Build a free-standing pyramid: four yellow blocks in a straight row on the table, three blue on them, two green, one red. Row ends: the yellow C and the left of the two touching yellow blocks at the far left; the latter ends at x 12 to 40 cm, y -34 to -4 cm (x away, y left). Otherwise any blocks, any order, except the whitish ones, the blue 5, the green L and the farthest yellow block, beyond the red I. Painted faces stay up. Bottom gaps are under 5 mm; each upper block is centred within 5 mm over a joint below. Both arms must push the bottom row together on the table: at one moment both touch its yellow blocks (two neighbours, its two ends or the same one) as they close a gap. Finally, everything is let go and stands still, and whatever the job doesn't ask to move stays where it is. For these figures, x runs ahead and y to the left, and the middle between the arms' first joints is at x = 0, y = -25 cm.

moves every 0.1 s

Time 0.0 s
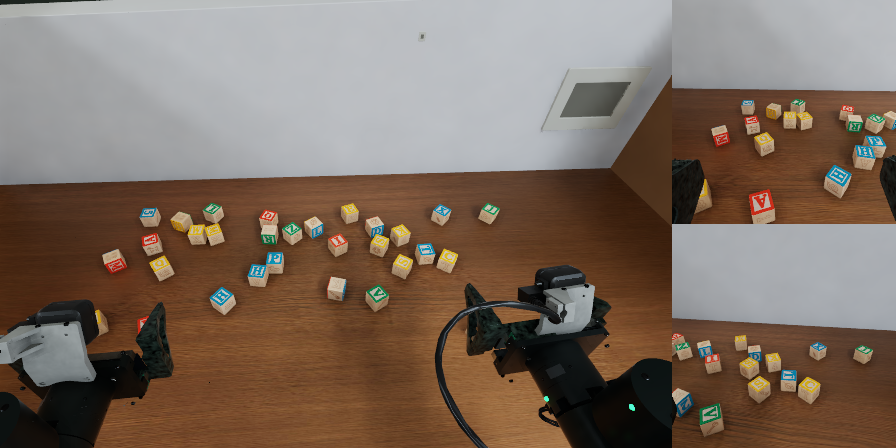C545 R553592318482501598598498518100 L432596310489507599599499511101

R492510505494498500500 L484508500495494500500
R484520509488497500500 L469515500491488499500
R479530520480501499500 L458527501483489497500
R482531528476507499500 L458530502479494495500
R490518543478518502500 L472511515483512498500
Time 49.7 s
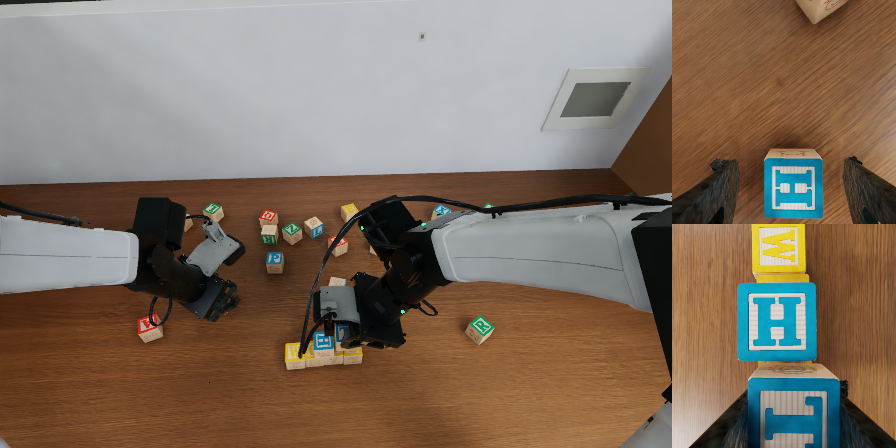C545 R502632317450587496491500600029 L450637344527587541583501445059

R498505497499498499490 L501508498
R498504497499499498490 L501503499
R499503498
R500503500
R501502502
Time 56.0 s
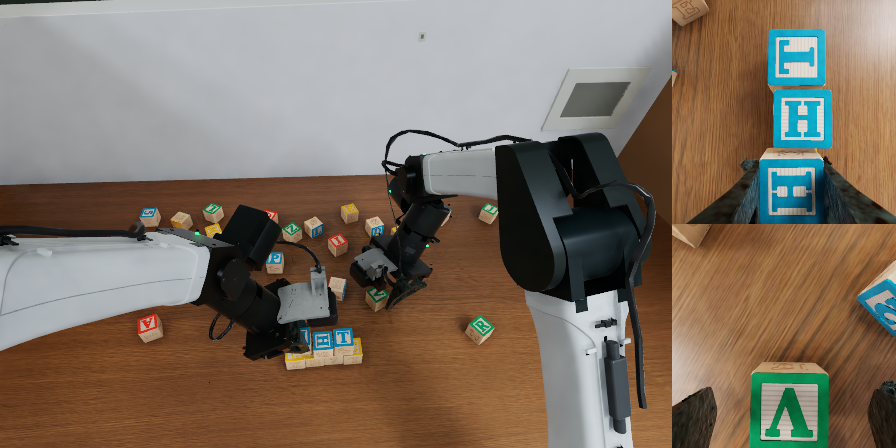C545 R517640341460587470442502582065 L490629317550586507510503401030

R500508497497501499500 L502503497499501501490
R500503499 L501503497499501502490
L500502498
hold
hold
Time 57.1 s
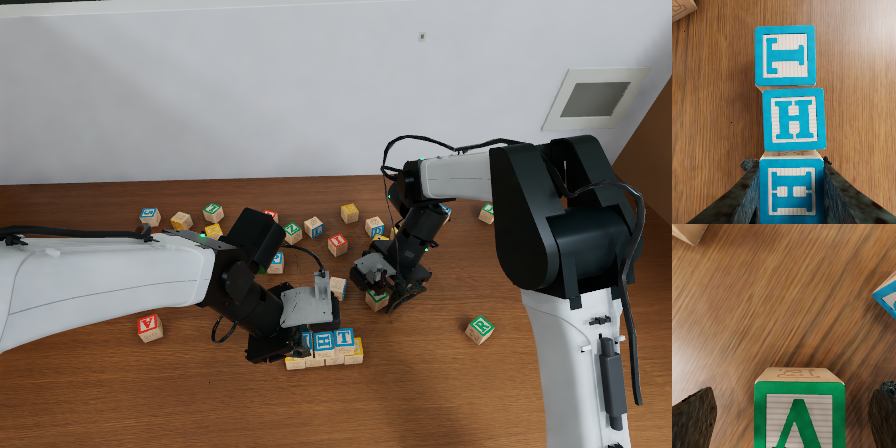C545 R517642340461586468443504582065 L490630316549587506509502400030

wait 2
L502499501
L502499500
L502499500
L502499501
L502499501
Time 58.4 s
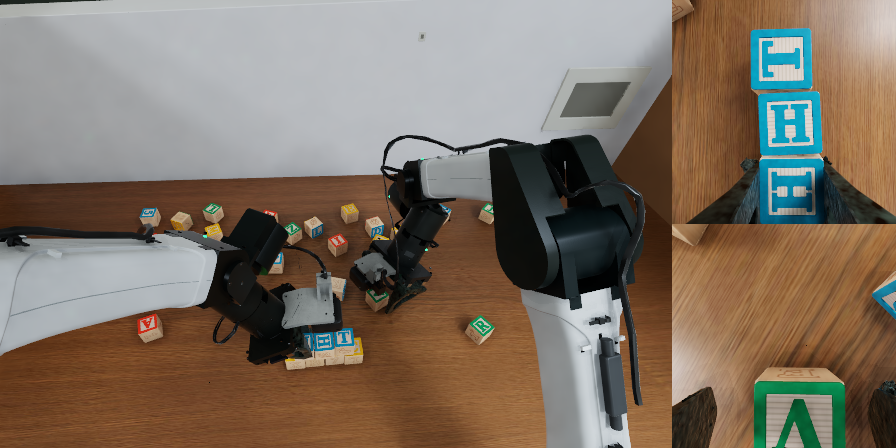C545 R517642340461586468443504582065 L491630315549587506509502400030

L501499502
L501499502
L500499502
L500498501
L500498501
L500499501
R499499501500500500460 L500499501500499500537
R499499501500500500460 L500500500500499500537
R499493503501500500477 L500492505502499499521
R499488503502500500490 L499483510504499498500
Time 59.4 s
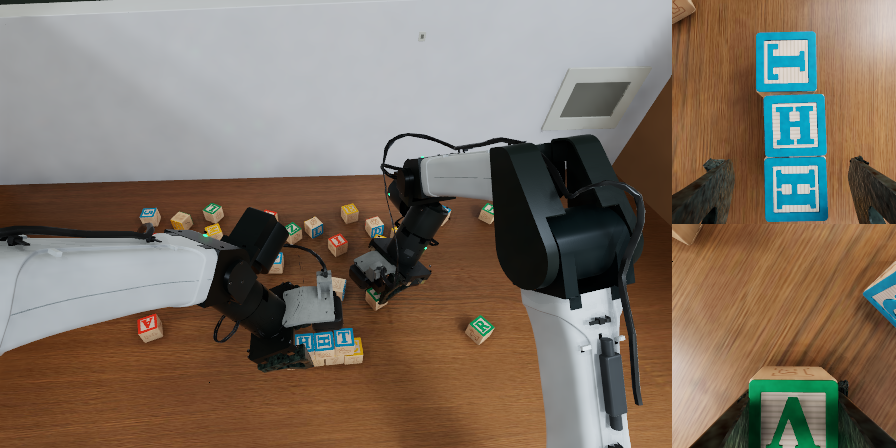C545 R517641342460587469443503582029 L491629316549587507509502400066

R499478504502500500491 L496472512506498497500
R499469502502500500491 L492464511506498497500
R495453496504502501490 L472459513505493498500
R491440488505504501490 L455457518505489499500
R480435469504509502490 L436472514502487500500
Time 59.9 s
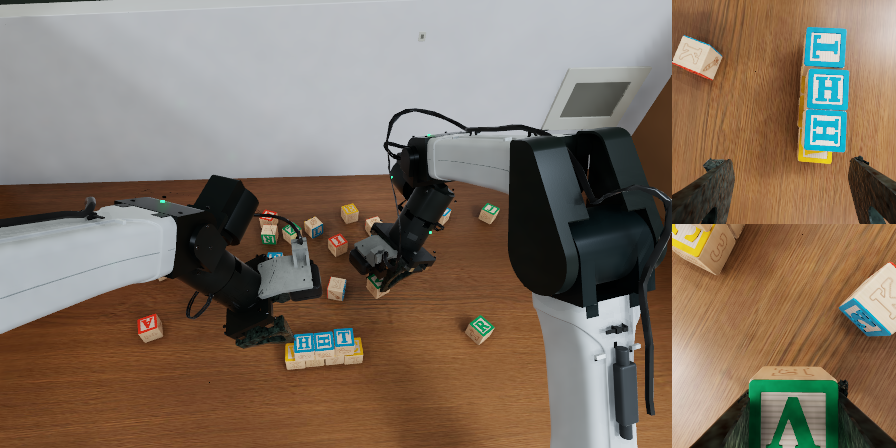C545 R516628341460587472445501584029 L481618321548587514520504402066

R469441450502513502490 L426487508499488501500
R459461435498517502490 L423499506499490501500
R455476433495522502490 L426501509502493500500
R458496441492526500490 L430502512504496500500
R463509450489528499490 L431506513504498500500
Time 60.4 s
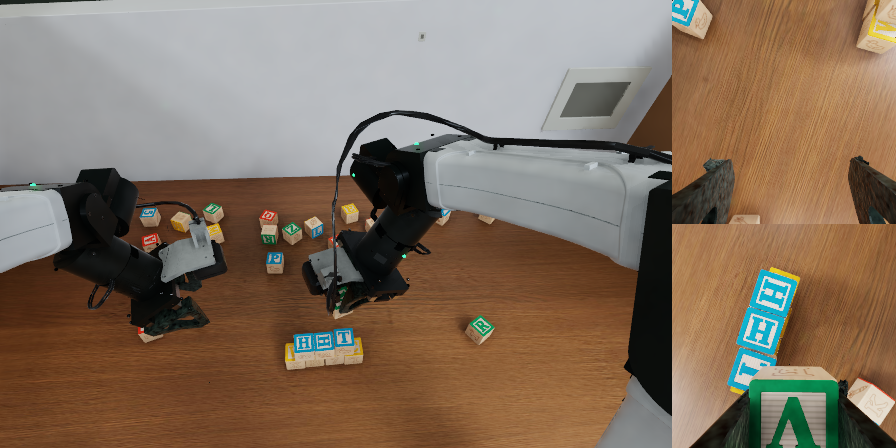C545 R498615320452586486461493592029 L447618327541588522540504408066

R474518468489529498490 L434512511504499499500
R484521483490528498490 L437514509503500499500
R492518494493523498490 L456519502502503498500
R496515498496517498490 L473522497502506498500
R499510498497511498490 L487521500505507499500
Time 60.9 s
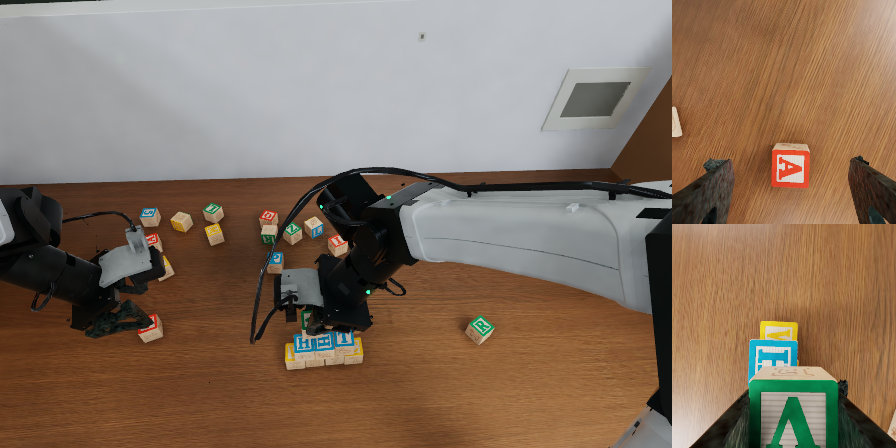C545 R489621317448585494486498599029 L425625330539588525543506410066

R502507497498507498490 L492519507508506500500
R504506496498504498490 L499514502505504499500
R504507494499502498490 L504512492500502497500
R505507493499501498490 L505510489498501496500
R505507493499501497490 L505508489498501496500
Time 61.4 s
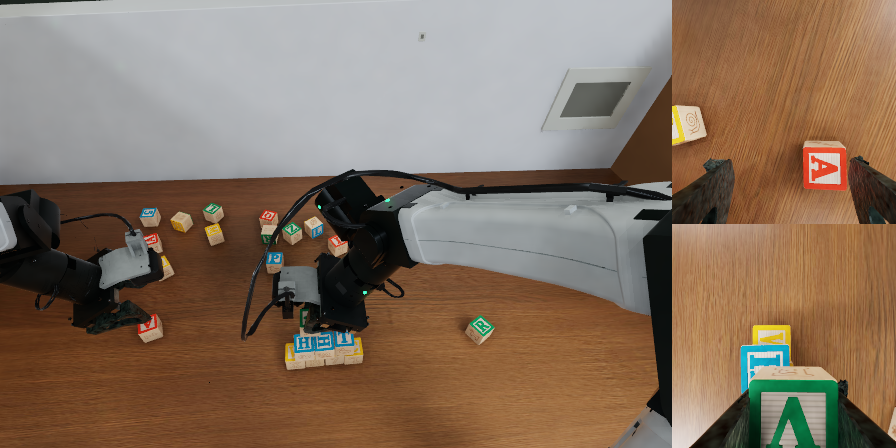C545 R488622318448585496490499600029 L423627333537588530539515409066

R505506493 L505508489498501496500
R504505493 L504508489498500496500
R503504494 L503506492498500497500
R502501497 L502503496
R501499499 L501501498
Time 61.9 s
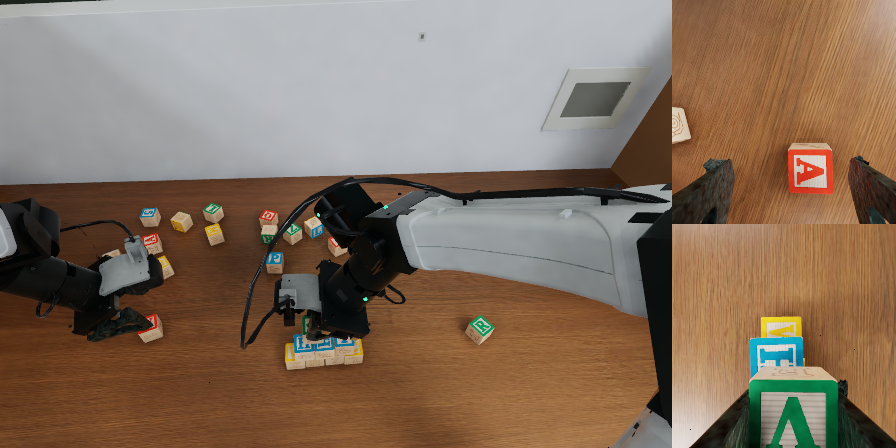C545 R489624316450586495491500600029 L424629331540587529539512409066

R500497500 L501501498
R500497500
R500497500
hold
hold
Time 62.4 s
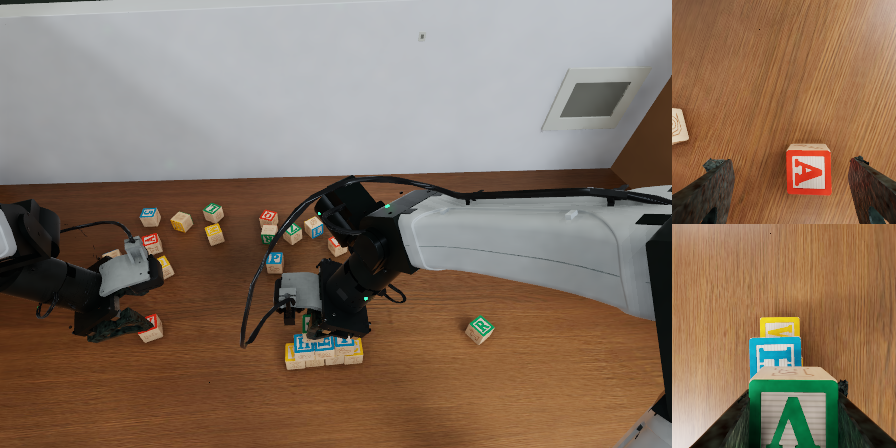C545 R489623316450586496491500600029 L424629331541587529539512409066

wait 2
R500502498499499500490
R499504496
R499506494497499498490
R499508493496498497490
R499506496497499498490
R498505500
R498504501
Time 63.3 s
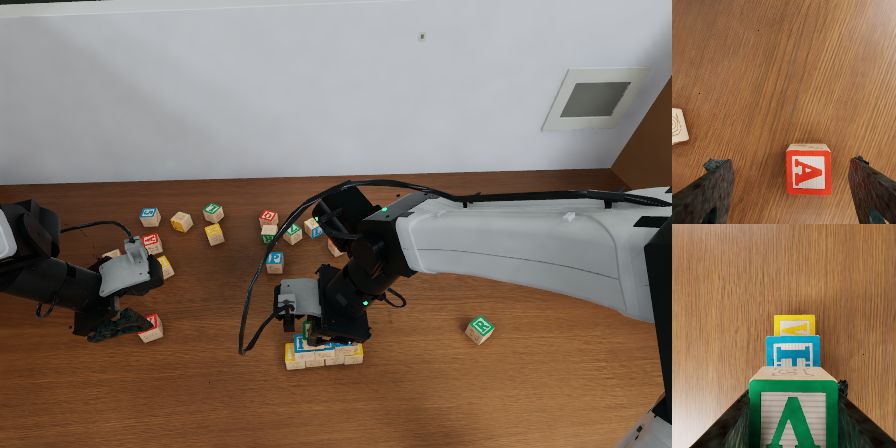C545 R490624314451587493490502599029 L424629331541587529539512409066

R499504501
R499504502
R499504502
R499504502
R499504502
R498502502
R498499502
R498498502
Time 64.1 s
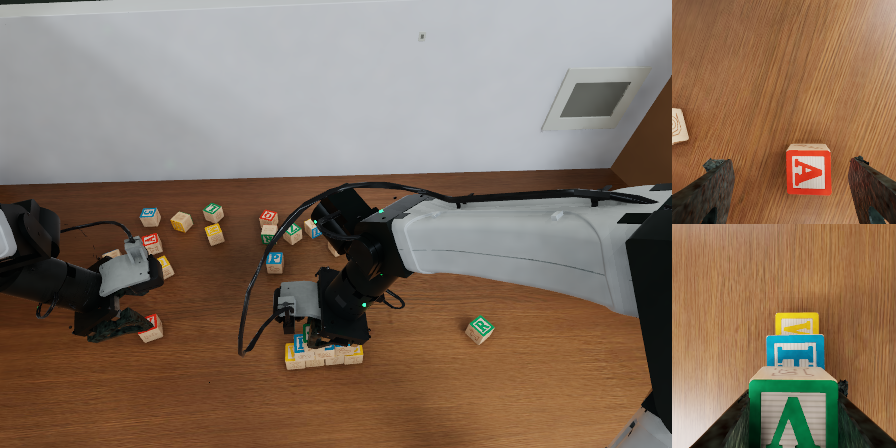C545 R490626314452587492490504599029 L424629331541587529539512409066

R498498502
R499498502
hold
hold
hold
hold
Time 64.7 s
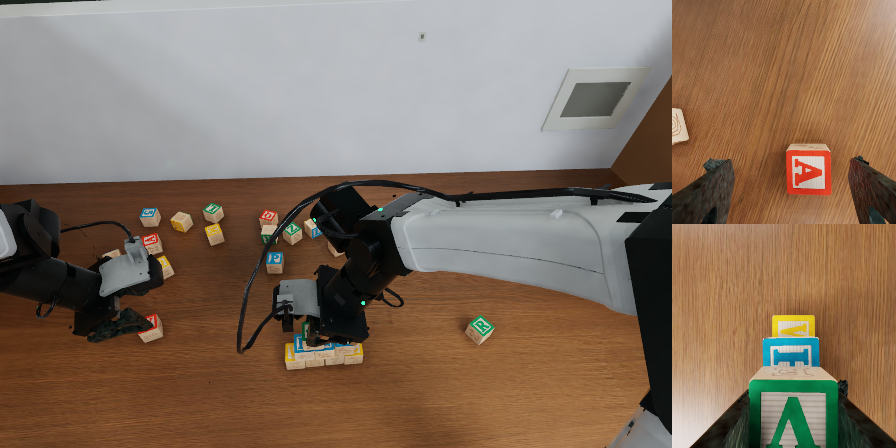C545 R489625314452587492490503599029 L424629331541587529539512409066

R500500500500500500537 L499508498498500499500
R500501499500500500537 L499515496495499498500
R501494501501500501520 L500520493493499497500
R501487504502500501500 L501520493493499497500
R503477505503500502500 L501517494494500497500
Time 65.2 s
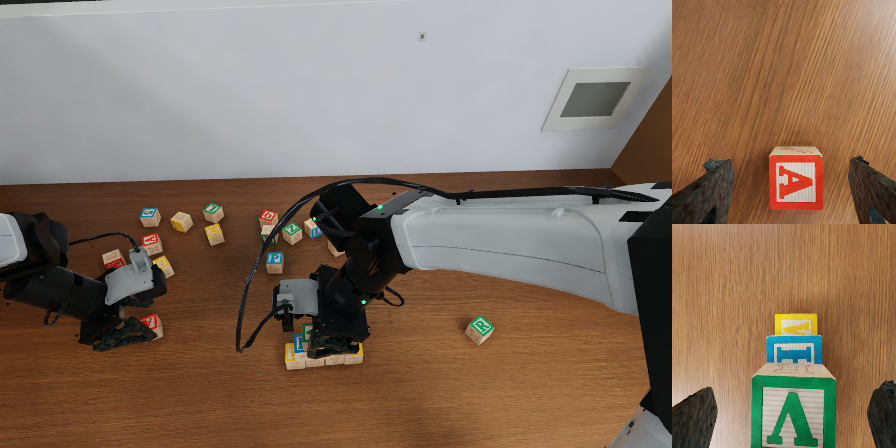C545 R490625314453588491490504599065 L424635329543587523540505409066

R505469507504500503500 L501516494494500497500
R521462508505505503500 L500509497497500499500
R535456511506510504500 L500503500
R553467511506518503500 L499499501
R565483509505523502500 L499499501
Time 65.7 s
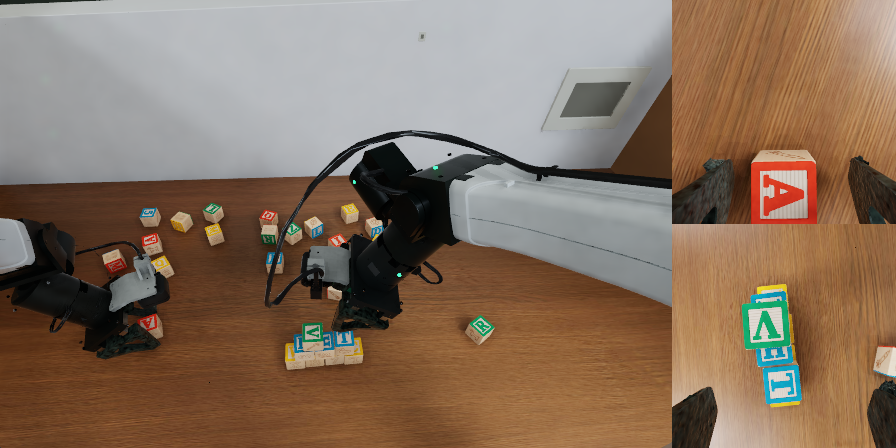C545 R499612318450587499500501600065 L425639328545587519540499409066

R574505505502528500500 L499498501
R575517506500531499500 L499498501
R573520509501532499500 L499499501
R573520510502533499500 L499499501
R573521509502533499500 L499498501
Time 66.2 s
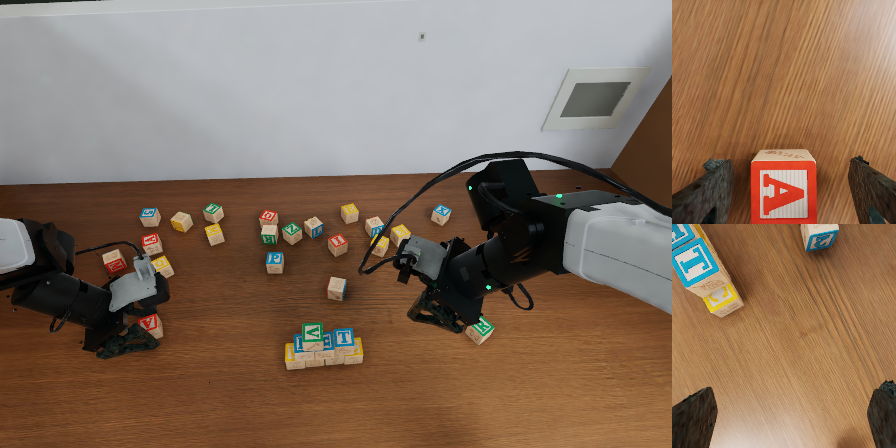C545 R532616325454585525544497590065 L424639328545587519540499409066

R572522507501533500500 L499498501
R566526504500530500500 L499498501
R560530501500528500500 L499498501
R543532497500523500500 L500498501
R529534495498519500500 L500498501
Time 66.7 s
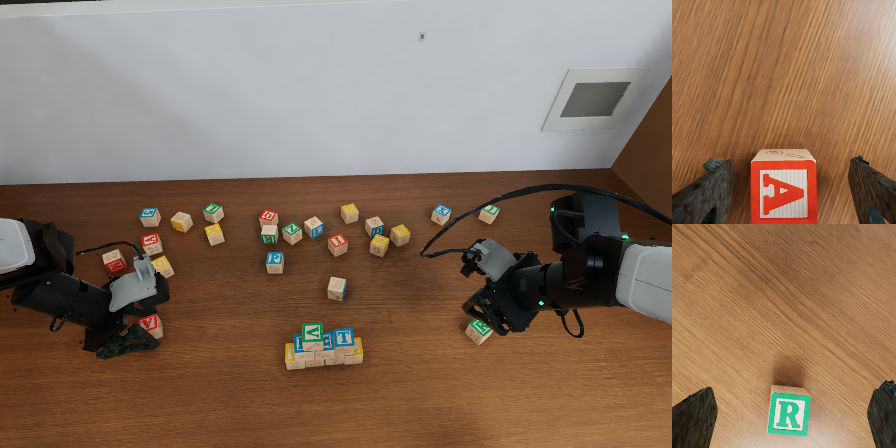C545 R556624332467583545574493567065 L424639328545587519540499409066

R516532496498513500500 L499498501
R512527499500511500500 L500498501
R509519496499508500500 L500499501
R507515491497506500500 L500499501
R505512491497505500500 L500499501
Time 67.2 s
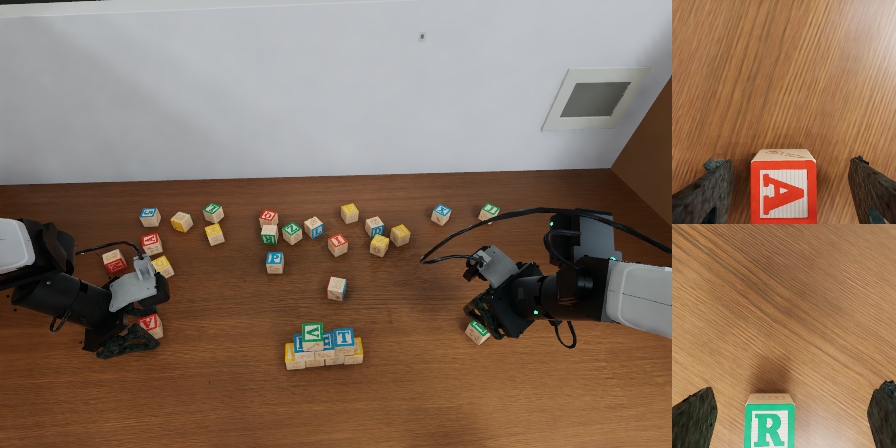C545 R559629334470581550579491561065 L424639328545587519540499409066

R504511491497504500500 L500499501
R504511491497504500500
R504511491497504500500
R504508493498503499500
R503504496
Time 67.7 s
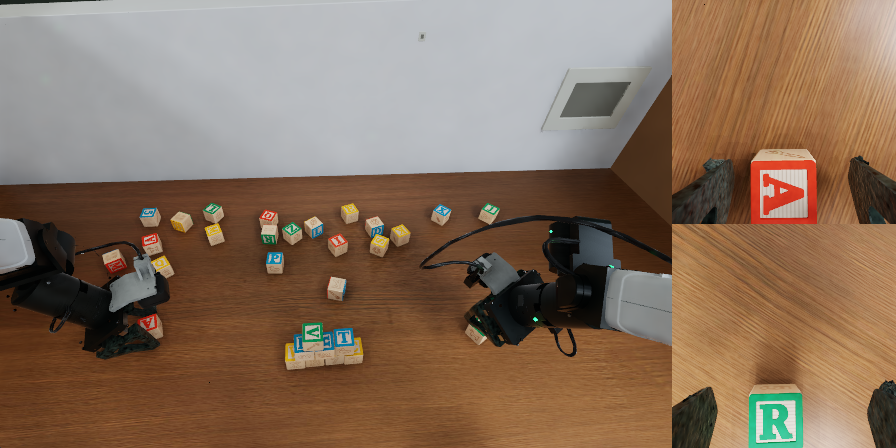C545 R559632332472583549580493559065 L424639328545587519540499409066

R502501499
hold
hold
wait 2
R501506498498499501500
R502514495495499501500
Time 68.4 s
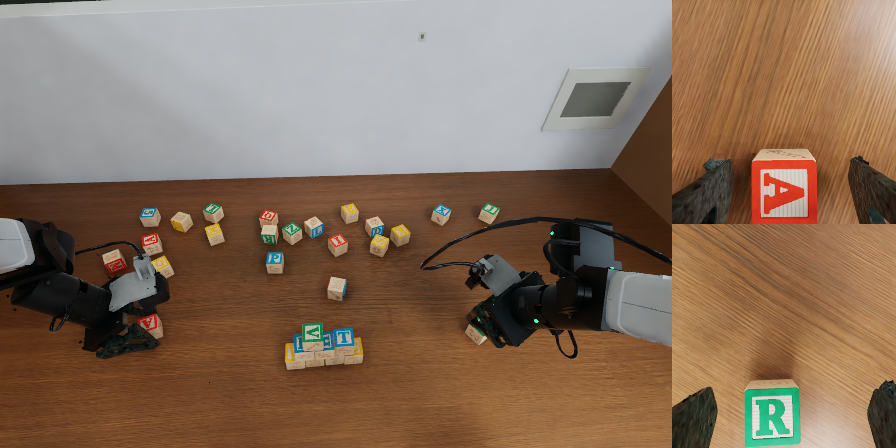C545 R561633332473583548581493558065 L424639328545587519540499409066

R500520493493498502500
R497523492492496502500
R495520492493496502500
R495518492493496502500
R495511495496496502500
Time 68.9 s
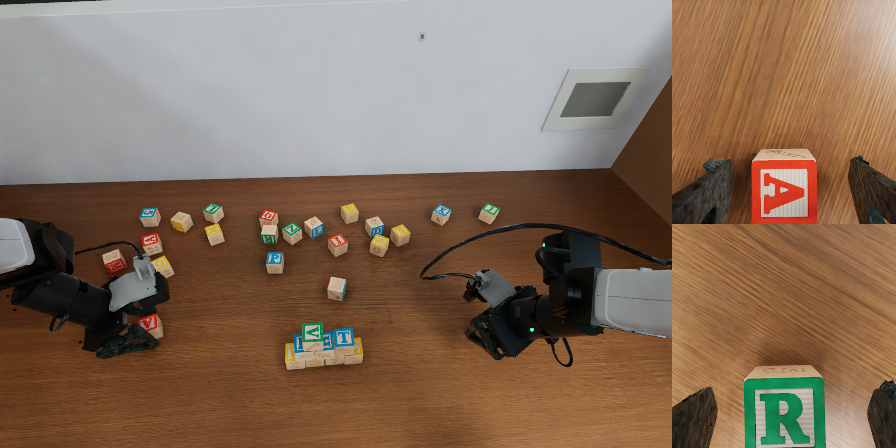C545 R561640328471587539581500558065 L424639328545587519540499409066

R496506497498497501500
R496502499500497501500
R496501499500497501500
R496501499500497501500
R496501499500497501500
R496501499
R497501499
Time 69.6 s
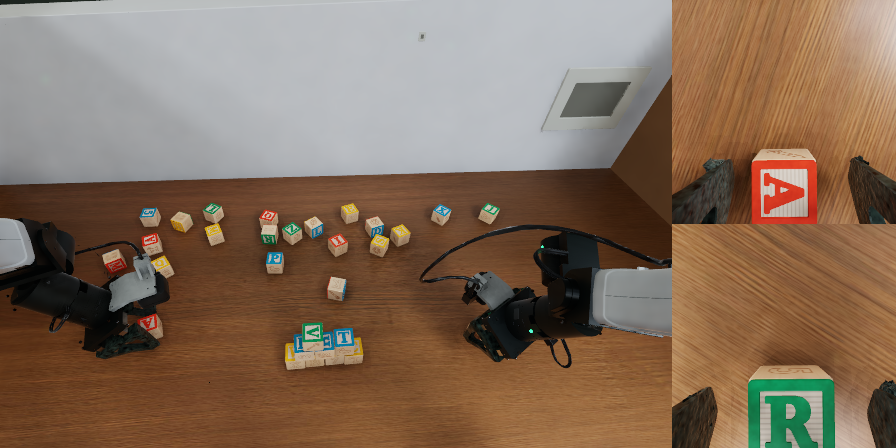C545 R560641328470587539580501560065 L424639328545587519540499409066

R498501499
hold
hold
hold
hold
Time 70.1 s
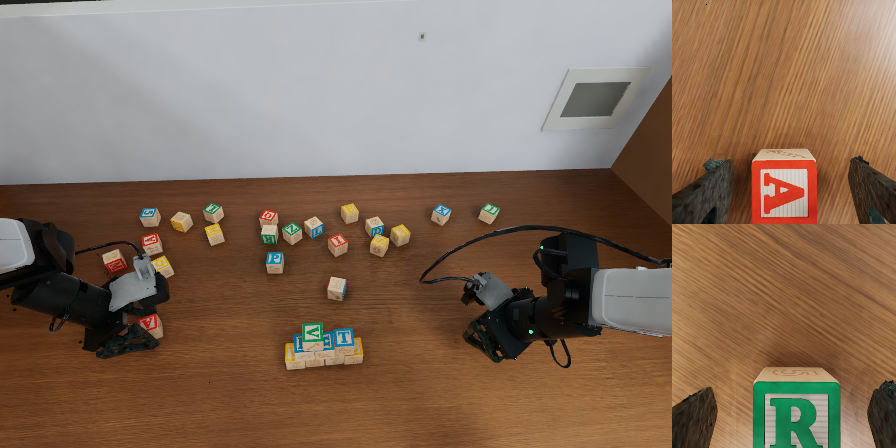C545 R560641328469587538580501560065 L424639328545587519540499409066

R500500500499500500460
R500499500500500500460
R501490504502500500477
R502481507503500499490
R502467510505500499491
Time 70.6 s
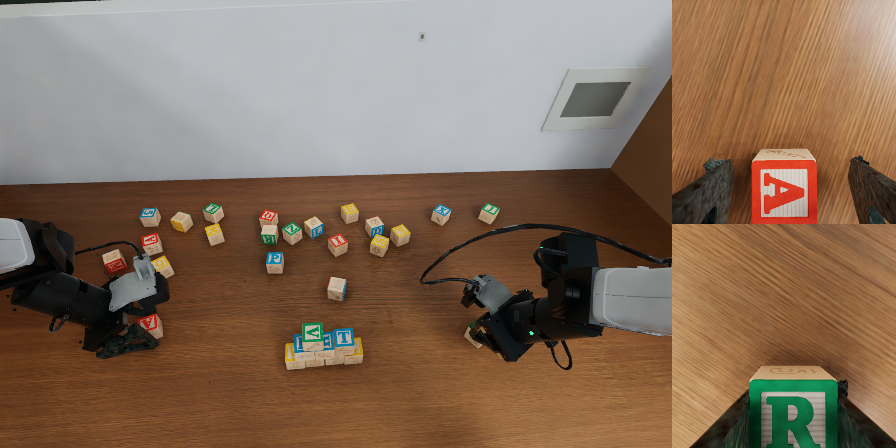C545 R559641326468588535580504560029 L424639328545587519540499409066

R503454516508500498491
R492440521511493497490
R479433520512487498490
R455442509509476499490
R437453499506468500490
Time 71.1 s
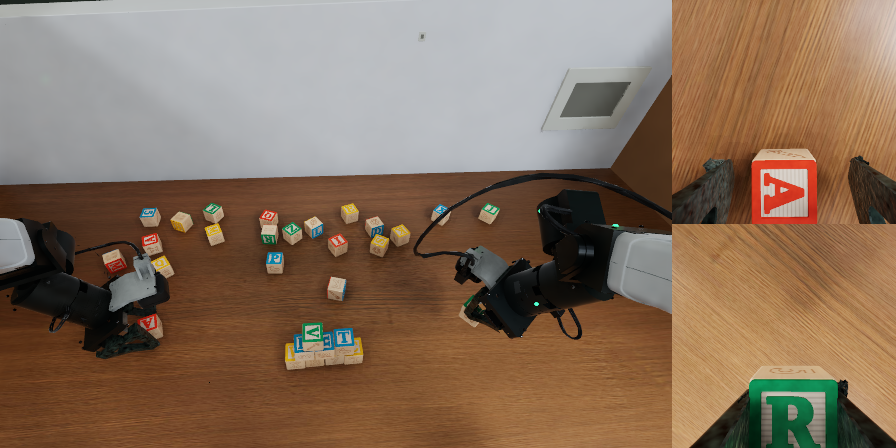C545 R550624326463588530568503573029 L424639328545587519540499409066

R427465493505464500490
R426470493506465501490
R426474495507466502490
R425478495505467502490
R430490494503469501490
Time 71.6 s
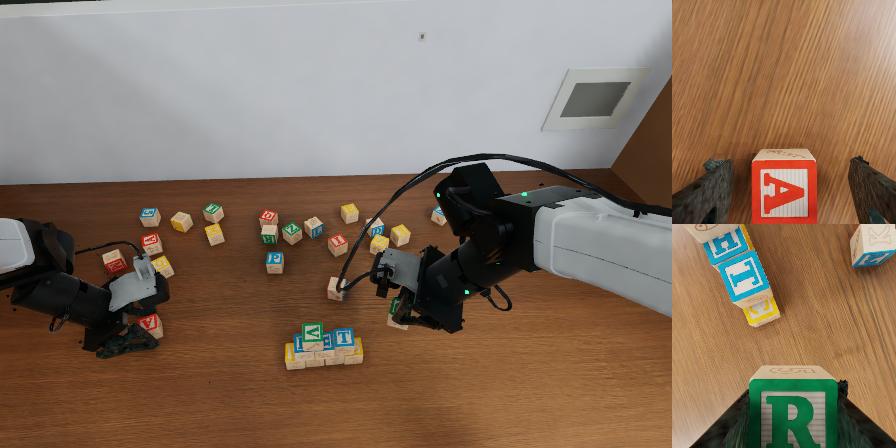C545 R518617319452587509524503597029 L424639328545587519540499409066

R434499494502471501490
R450507497503477501490
R462509502504481502490
R474505508506488503490
R477501511508491504490
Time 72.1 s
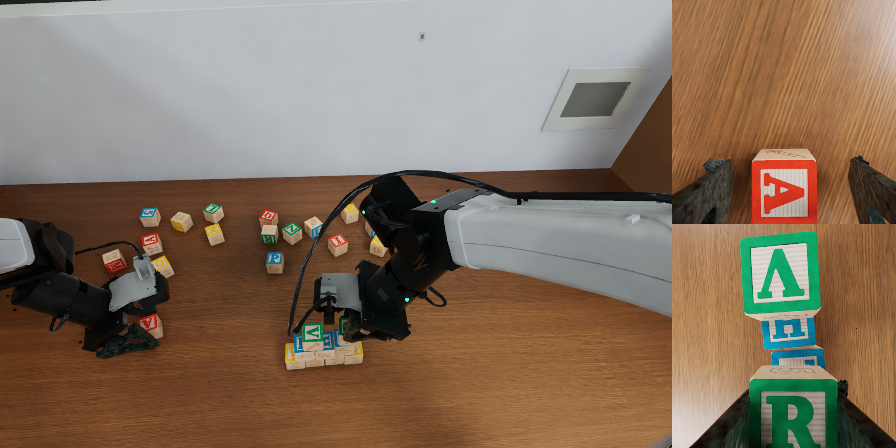C545 R502624316452587495496503600029 L424639328545587519540499409066

R484495510507495504490
R490493507504497503490
R493493506503498502490
R493493506503499502490
R493493506503499502490
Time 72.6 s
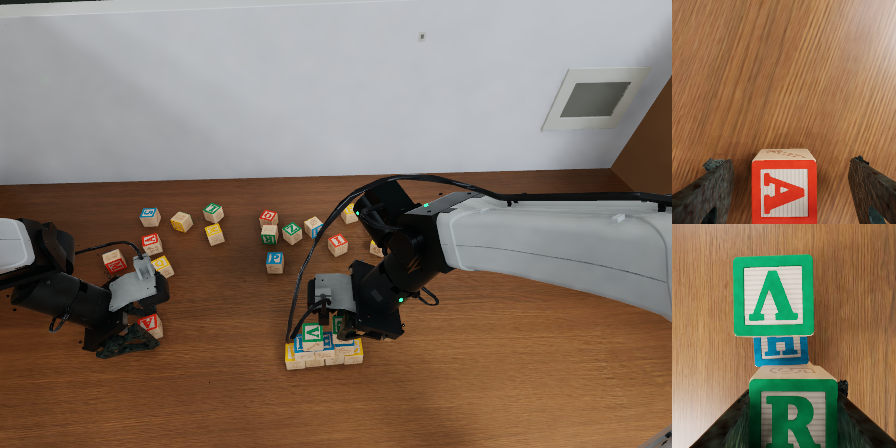C545 R500624317450587496493501600029 L424639328545587519540499409066

R493492506503499502490
R494493506502499502490
R495494505
R498497502
hold
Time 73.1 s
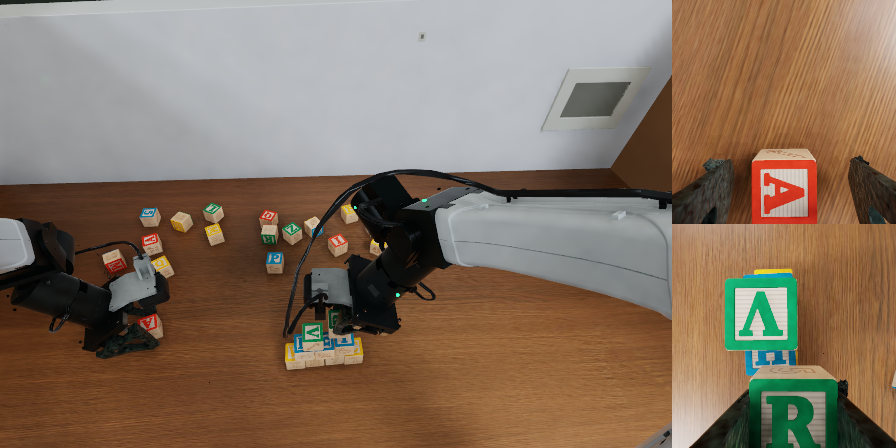C545 R499622318449586497492499600029 L424639328545587519540499409066

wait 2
R499501499
R498502498
R498504496499499499490
R499506495498499498490
R499507494497499497490
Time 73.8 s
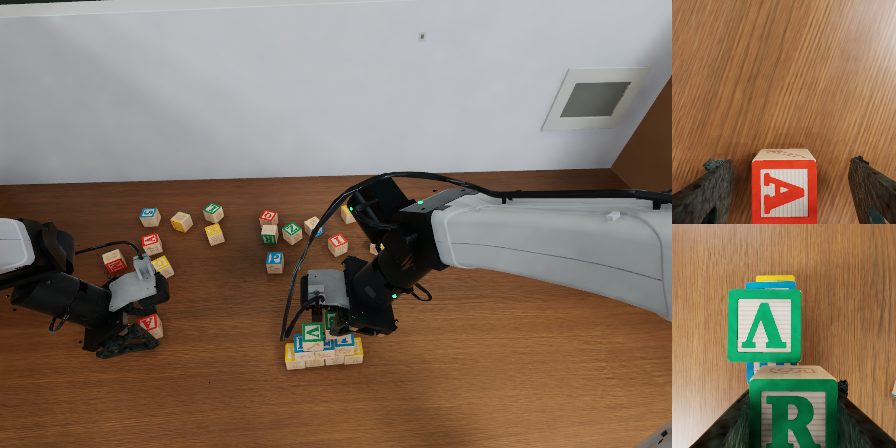C545 R498623318449586497491498600029 L424639328545587519540499409066

R499507494497499497490
R500506495498500497490
R501506495498500497490
R502505496498501497490
R503504497498501497490
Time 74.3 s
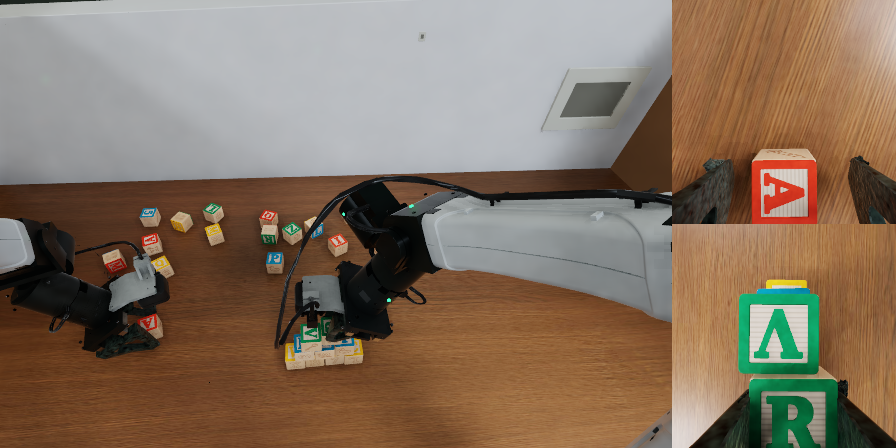C545 R496624316450586494488500599029 L424639328545587519540499409066

R504503498498501498490
R504503499
R504503499
R504503499
R503502499
R502501500
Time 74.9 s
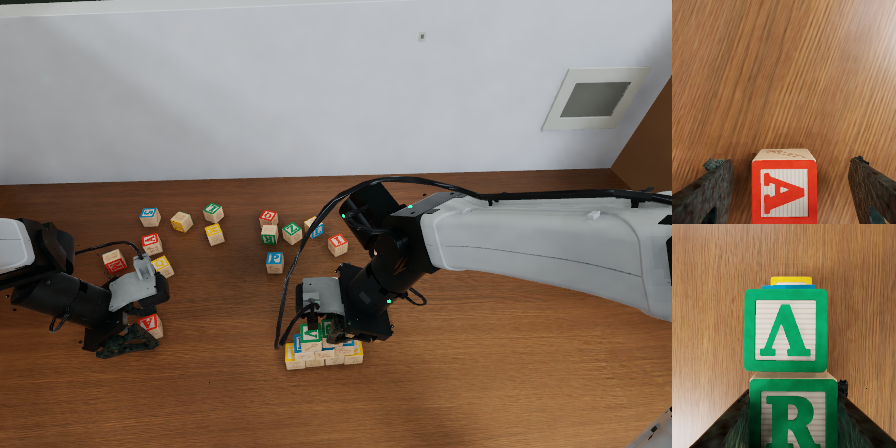C545 R497625315451587493488501599029 L424639328545587519540499409066

R502501500
R502501501
hold
hold
R500501500500501499537 L499499500500500500460
R500501500500501499537 L500499501500500500460
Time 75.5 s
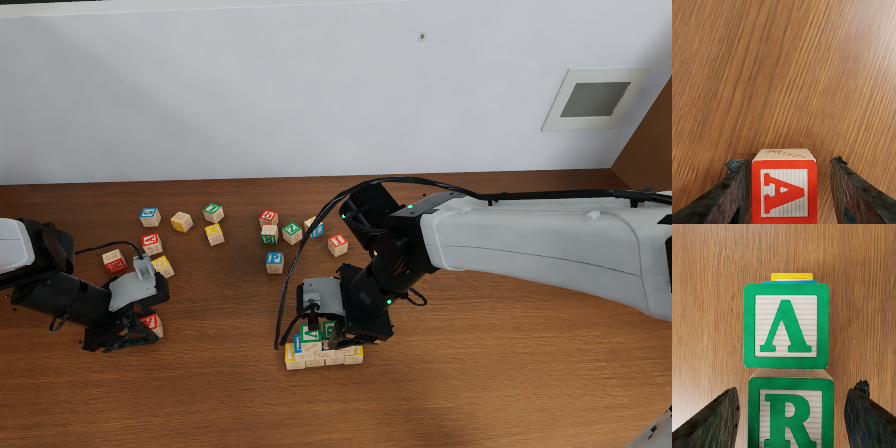C545 R497625315451587493489502599045 L424639328545587519540499409045

R501494502501501500520 L497491506503500501476
R502487505502501501500 L495484509505500502490
R503478506503501502500 L494471513506500503491
R505471507504501503500 L494461514507500503491
R520463508505502503500 L508451510507504503490
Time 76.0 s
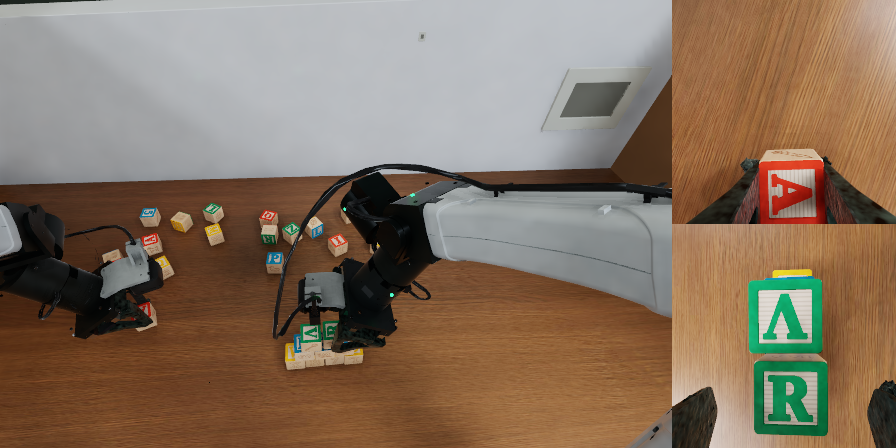C545 R499621315453588492491504600065 L423630330543587523540504409030

R532457510506503503500 L523446505506507502490
R550458508506504503500 L548452492503512500490
R561463505506503503500 L567460481500515498490
R562470500505500503500 L576471476497514497490
R556475496506496503500 L577480475496511497490
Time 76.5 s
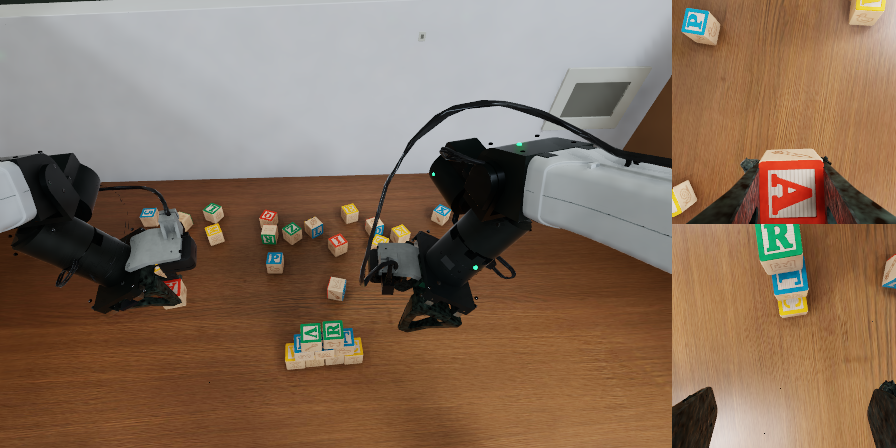C545 R521610317454589495503507600065 L443611327546587519522510403030

R539480493506491504500 L576487476495508496490
R527484492506489504500 L575489476494506496490
R512487493507488504500 L573490477493504497490
R504489494507489504500 L572491480494503498490
R499490496506492504500 L566501480492501500490
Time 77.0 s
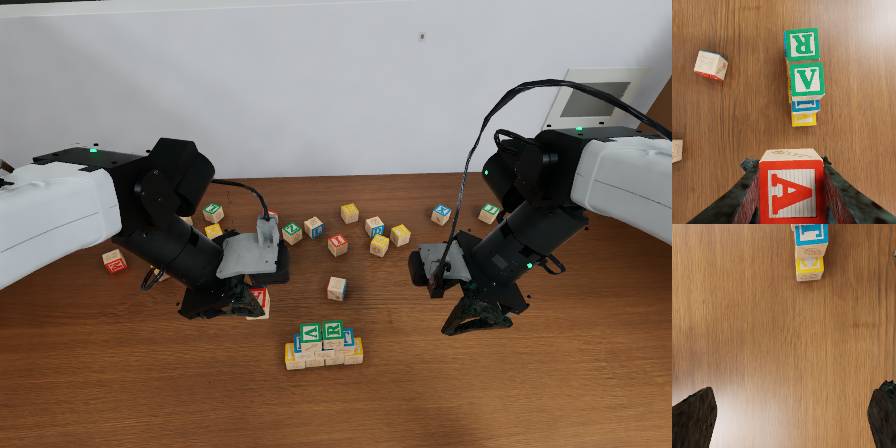C545 R533607313454588491495508600065 L479604316552585507503507400030

R498491499506495503500 L560508482491499502490
R498491500505497503500 L543516492492494503490
R499491500505498503500 L531524502492490504490
R499491500504498503500 L519525512495488503490
R499492500504499503500 L516524514498490501490
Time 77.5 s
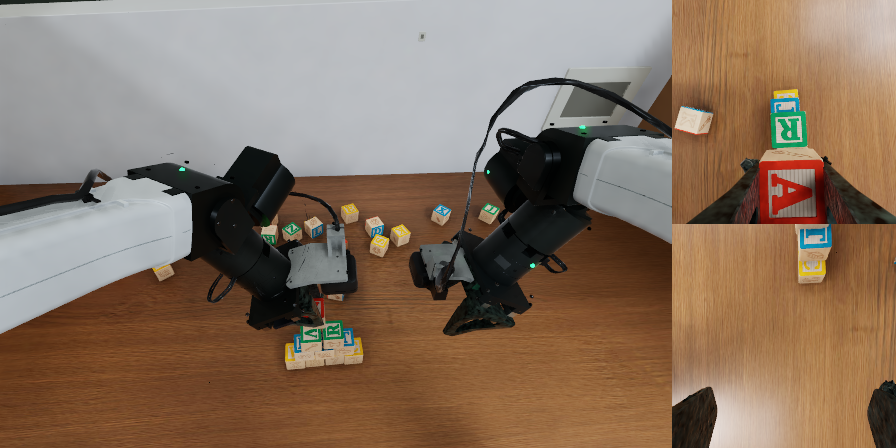C545 R533606313453588491492506599065 L496607315552585506504505400030

R498493500504499502500 L508520508498493502490
R499496500 L501520499495495503490
L499519496494497504490
L499518497495498504490
L499517497495498503490
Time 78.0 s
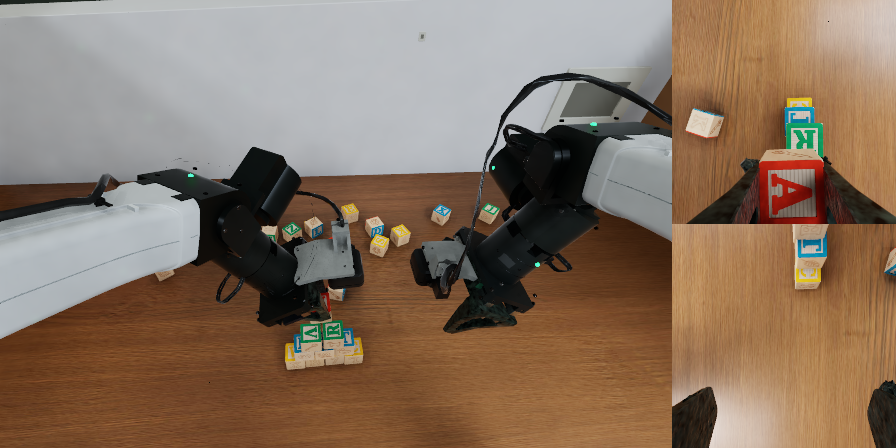C545 R533604313451587493491502600065 L498608318553584511510507401030

L499517497495499503490
L499514497496499503490
L500508498
L500503499
hold
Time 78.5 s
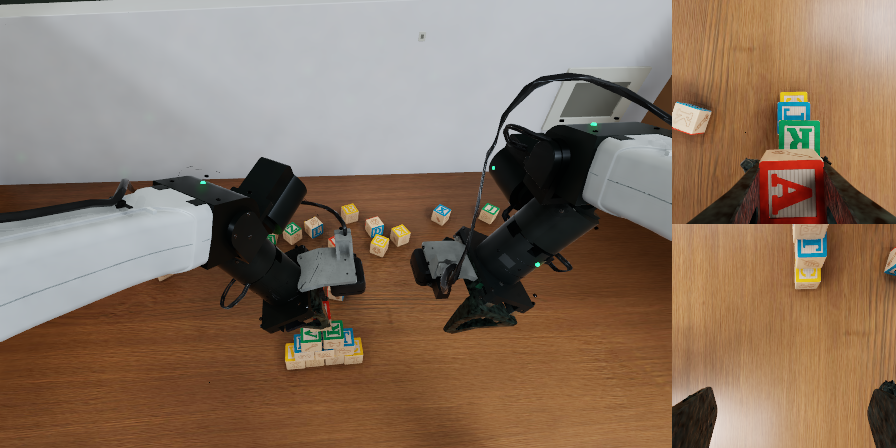C545 R533604313451587493491502600065 L497612317550586508511503401030

hold
hold
L501503499
L502505498499501500490
L503506496498503501490
L503506495498504501490
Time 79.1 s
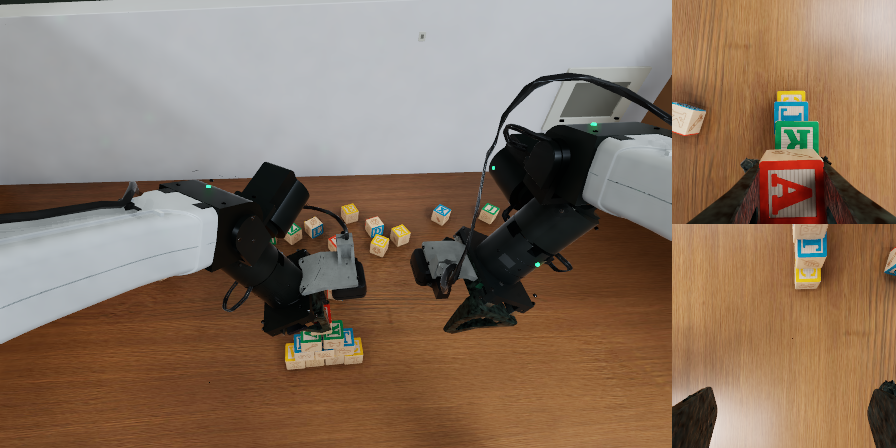C545 R533604313451587493491502600065 L498613317550587507510502401030

L503503496499503500490
L502500497
L501499498
L501499498
L501498498
L501498498
L501498498
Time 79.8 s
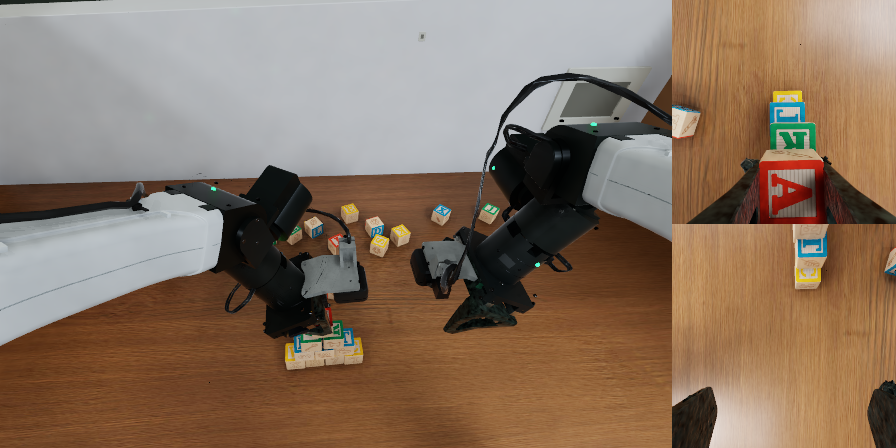C545 R533604313451587493491503600065 L498615316549587506509501400030

L501498498
L501498498
L501498498
L501499499
hold
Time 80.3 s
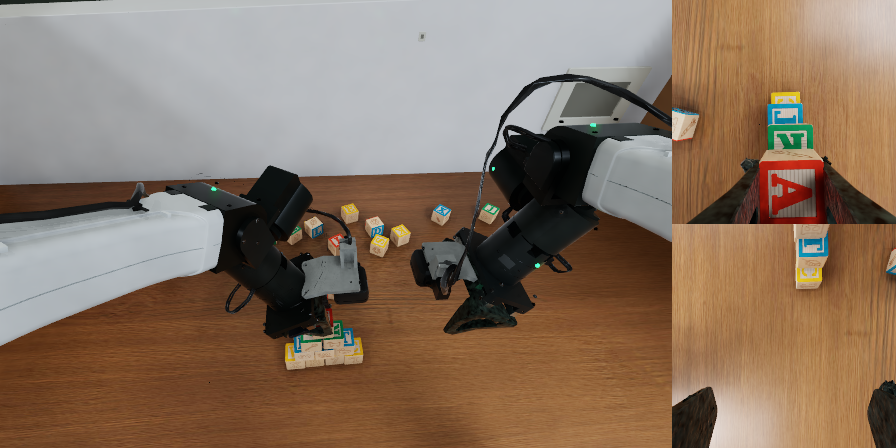C545 R533605313451587493491503600065 L499614316550587505508501400030

hold
hold
L500500500500500500537
L499500500500500500537
L499492504502500499521
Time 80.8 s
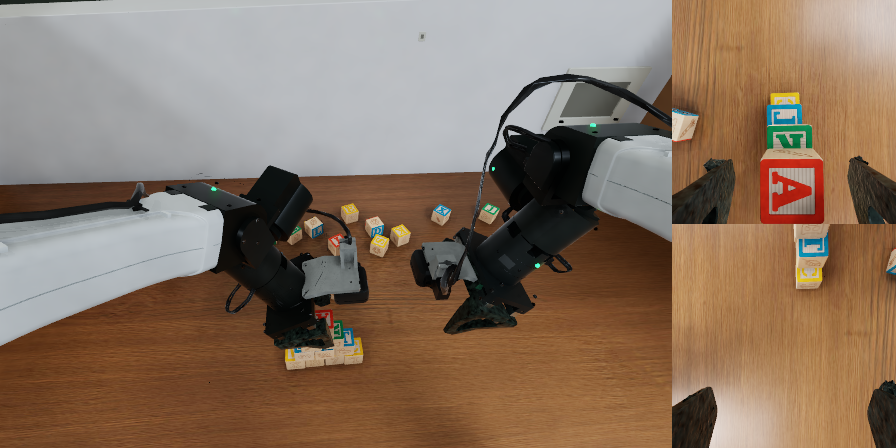C545 R533605313451587493491503600065 L499614316550587504507501400065

L500484508504499498500
L498475511505499497500
L496464514506498497500
L483454517508496496500
L469449520509492496500
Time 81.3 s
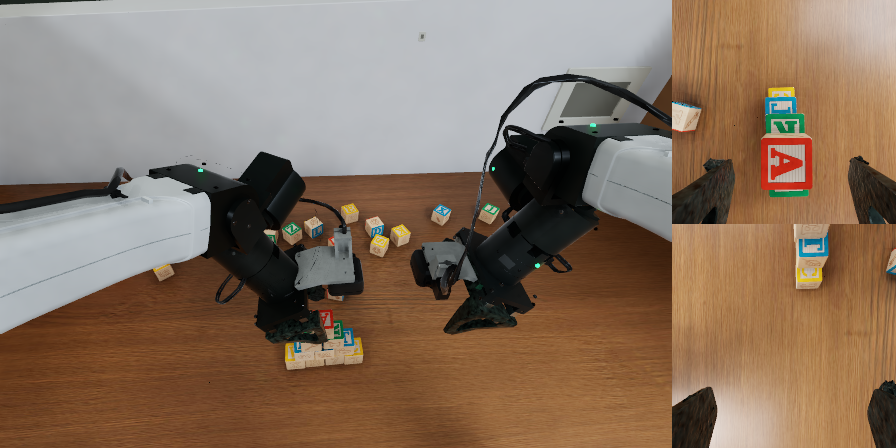C545 R533605313451587493491503600065 L495608316549587504509499400065

L454455513507492498500
L448462506505494499500
L455474493503503500500
L465481484502511500500
L483485490504511499500
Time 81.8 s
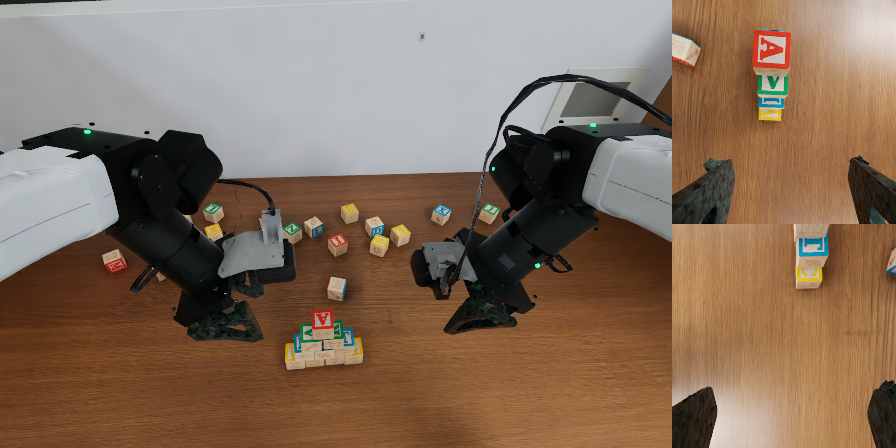C545 R533605313452587493491503600065 L476600310547588499512493401065

L494486502507508498500
L499487508508504498500
L498488508506501498500
L498488508505500499500
L498488508505499499500
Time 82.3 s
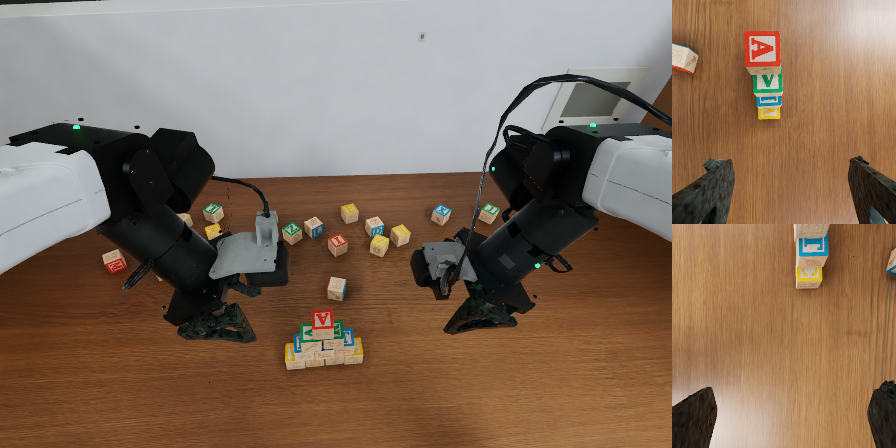C545 R533605313452587493491503600065 L476599310548588500506497400065

L498491506504499499500
L498495503
L499497501
hold
hold
